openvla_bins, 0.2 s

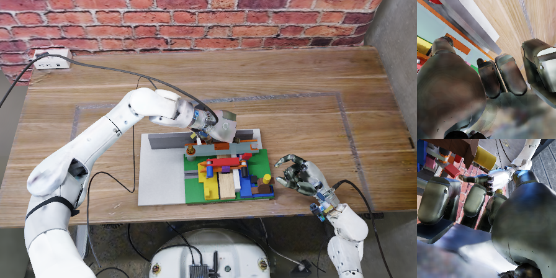R 205 98 1008, -87 -19 -46, 6 88 -48, 29, tips 41 -141 240, 43 -179 240, 32 -140 150, 53 -143 142, 67 -149 120. L 41 0 1118, -1 24 97, 99 -10 4, 57, tips -12 134 241, -11 202 239, 4 149 142, 22 154 132, 41 162 118. Camera 1123, 0 -48 -88

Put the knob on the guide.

128 128 128 128 128 128 82 128 128 128 128 128 128 128 128 128 128 128 128 128 128 128 121 114 135 124 119 102 165 128 127 128 128 129 128 128 128 128 128 128 128 128 128 128
